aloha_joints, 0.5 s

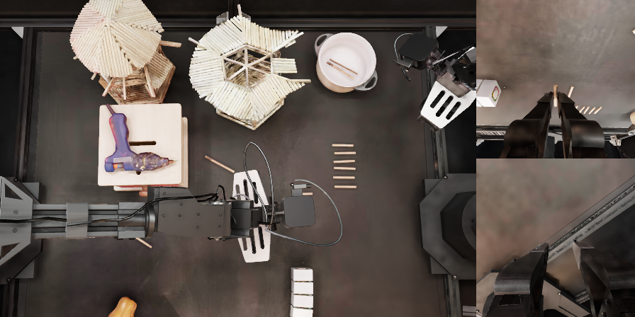R joints -64 -17 42 -1 65 -23, 215 -370 106, -2 -2 -100, 76 -65 -1, 25. L joints 0 26 1 8 38 -9, 24 -70 63, 6 -45 -89, 99 11 1, 3. Camera -2 -3 871, 16 -1 -99, -1 -100 1
[0.003, 0.449, 0.025, 0.132, 0.659, -0.160, 0.05, -1.111, -0.299, 0.737, -0.021, 1.129, -0.407, 0.43]

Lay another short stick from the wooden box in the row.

[0.042, 0.618, -0.263, 0.060, 0.715, -0.039, 0.00, -1.111, -0.299, 0.737, -0.021, 1.129, -0.407, 0.44]
